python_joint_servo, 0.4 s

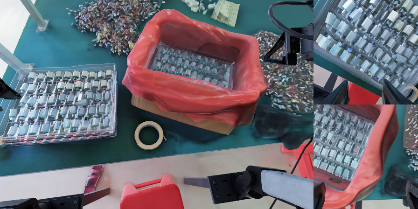R joints -13 78 99 -83 -5 -11, 280 -358 310, 47 -1 -88, -1 -100 1, 98. L joints -1 78 86 -85 -1 -37, 254 307 239, 23 1 -97, 57 -81 13, 43. Camera 63 0 547, 44 -10 -89, -12 -99 6
right.servo_j([-0.222, 1.357, 1.727, -1.457, -0.089, -0.187])
right.gripper.move(0.098)
left.servo_j([-0.023, 1.360, 1.504, -1.483, -0.016, -0.651])
left.gripper.move(0.043)

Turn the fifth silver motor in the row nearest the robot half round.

left.servo_j([-0.183, 1.460, 1.301, -1.398, -0.042, -1.581])
left.gripper.move(0.042)
